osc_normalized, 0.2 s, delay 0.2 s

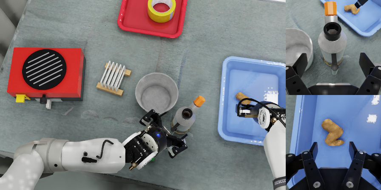R 501 -346 71, 42 8 -90, 18 -98 -1, 63. L 364 -100 161, 59 -45 -67, -60 -80 0, 88. Camera 156 -42 1052, 30 6 -95, 21 -98 0

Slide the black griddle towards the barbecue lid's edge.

[0.000, 0.000, 0.000, 0.000, 0.000, 0.000, -0.45, 0.121, 0.295, -0.004, 0.024, 0.051, 0.057, 0.10]
